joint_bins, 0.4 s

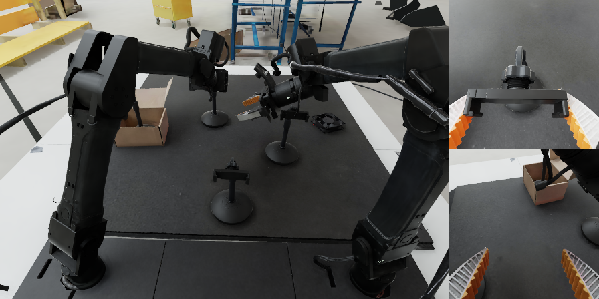R joints 21 95 70 -27 -48 -42, 357 -45 222, 19 84 -51, 97 -23 -2, 70. L joints -26 123 101 -16 -21 -15, 558 62 196, 82 -2 -58, -4 -100 -1, 73. Camera -207 -4 561, 76 2 -65, 2 -100 0

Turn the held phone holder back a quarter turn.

128 128 128 128 128 128 197 128 128 128 128 128 128 244
